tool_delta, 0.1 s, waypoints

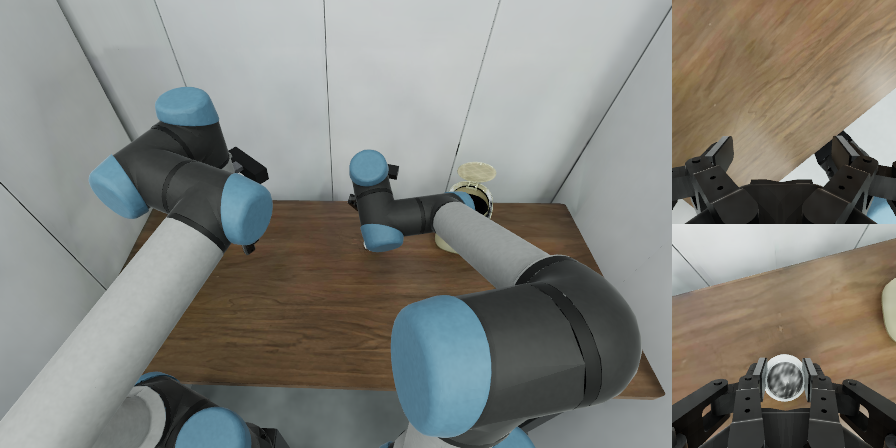R 90 718 655, 13 91 40, 95 0 -32, 31. L -212 551 445, 1 100 -1, 72 -1 -70, 85. Camera 859, -2 76 65, 100 2 0

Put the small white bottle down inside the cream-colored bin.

R537534443500500501469 L500500500
